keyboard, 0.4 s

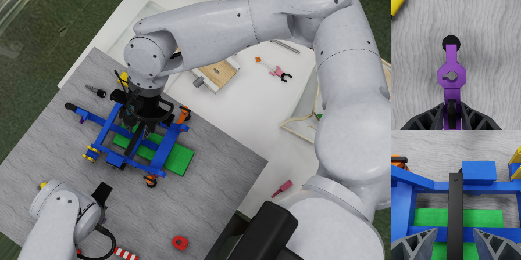R -130 1023 235, -22 86 -46, -90 0 43, 30. L -212 1044 49, 0 100 0, 53 0 85, 14. Camera 1240, 0 97 23, 100 0 0

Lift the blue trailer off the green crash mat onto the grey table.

R> w1 x30 L> x14
